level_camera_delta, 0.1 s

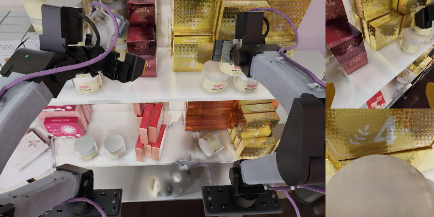R 229 433 623, 15 52 84, 98 1 -18, 90. L -91 351 491, 56 43 71, 79 -1 -61, 92. Camera 567, 0 75 67, 100 0 0

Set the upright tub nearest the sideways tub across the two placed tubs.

R506497497501504499483 L500500500500500500501
